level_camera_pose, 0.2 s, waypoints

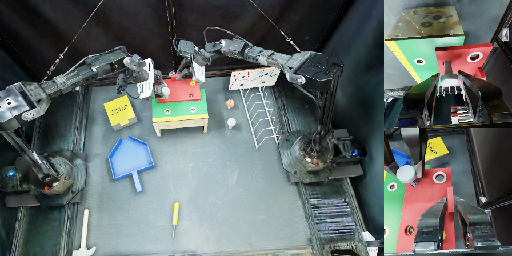R -66 820 601, -78 62 -8, -8 3 100, 10. L -114 806 522, 40 91 5, -8 -2 100, 32. Camera 983, -1 91 42, 100 2 0
R483705400422562492492503600010 L472702381540591505492498600032

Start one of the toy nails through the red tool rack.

R483705400422562492492503600000 L469707380534594504494498600000
